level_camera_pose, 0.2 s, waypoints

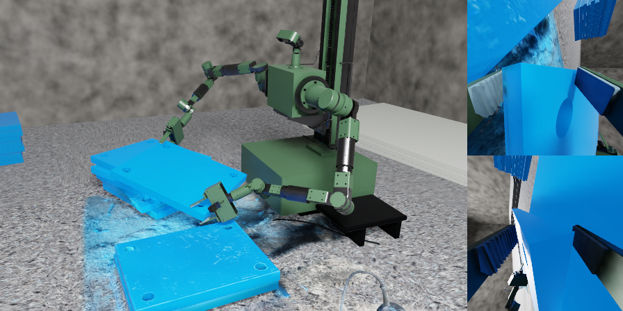R -372 700 2071, -48 48 -73, 7 85 52, 71. L -149 820 1539, -86 50 7, -48 -86 19, 77. Camera 965, 0 34 94, 100 0 0
R407675768452548427507585552071 L463705635414550507452414519077

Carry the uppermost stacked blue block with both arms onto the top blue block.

R407675768452548427507585552070 L463705635413549507452414518040
